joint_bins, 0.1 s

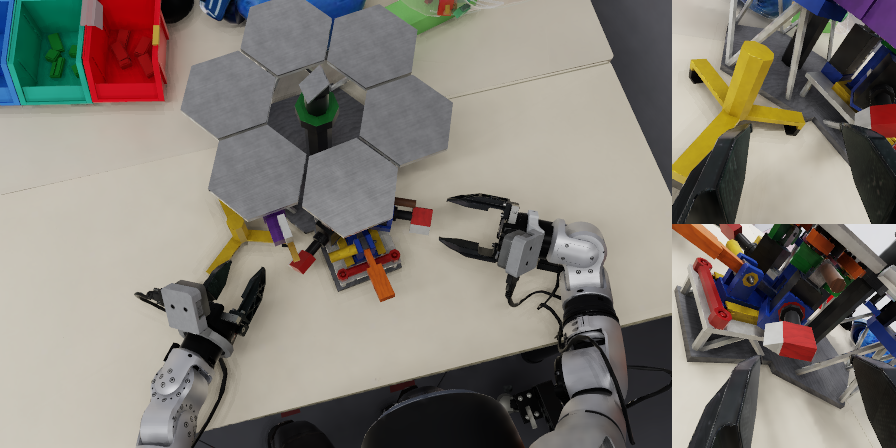R joints -31 -34 -1 51 17 -58 70, 321 -137 89, 44 89 -8, 72 -30 62, 51. L joints -9 55 -19 -7 -72 6 -16, 318 141 70, 80 -57 -20, -45 -79 42, 51. Camera 83 70 929, 30 -7 -95, -22 -98 0

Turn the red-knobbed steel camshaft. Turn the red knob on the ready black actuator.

129 128 128 125 128 130 127 158 128 127 128 130 120 132 118 158
